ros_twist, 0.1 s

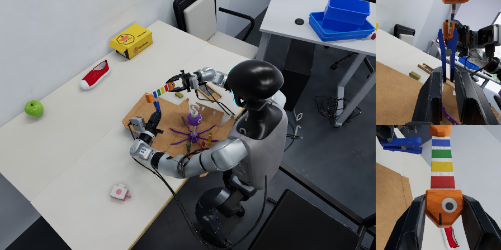R 388 -28 193, 45 89 -2, 46 -22 86, 34. L 356 84 148, 26 -94 23, -88 -13 45, 12. Camera -145 516 958, 37 -46 -81, -78 -63 0

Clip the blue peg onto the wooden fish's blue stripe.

right_twist: {linear: {x: 0.000, y: 0.000, z: 0.000}, angular: {x: 0.00, y: 0.00, z: 0.00}}
right_gripper: {position: 0.020}
left_twist: {linear: {x: -0.002, y: 0.001, z: -0.007}, angular: {x: 0.00, y: 0.05, z: 0.01}}
left_gripper: {position: 0.000}
